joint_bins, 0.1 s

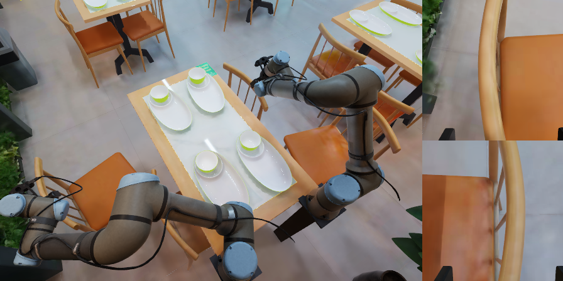R joints -94 -128 -89 -30 92 -4, 762 -430 55, 42 0 -91, 0 -100 0, 88. L joints -34 -141 -63 -49 74 43, 650 853 57, 41 8 -91, 19 -98 0, 88. Camera -6 367 1104, 45 -27 -85, -52 -86 0

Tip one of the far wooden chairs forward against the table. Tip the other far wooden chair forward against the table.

128 122 131 131 128 128 255 127 123 131 130 128 127 255
